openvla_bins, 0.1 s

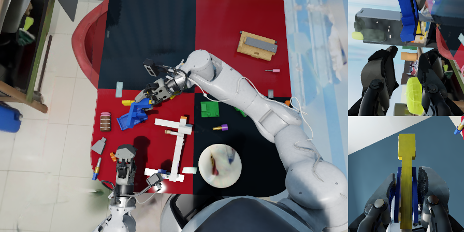R -122 -48 774, -88 46 10, 32 42 85, 26. L -147 105 725, 6 -97 24, 12 24 96, 24. Camera 994, 0 -22 -97

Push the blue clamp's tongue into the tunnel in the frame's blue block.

128 128 128 128 128 128 0 127 126 129 128 136 137 51
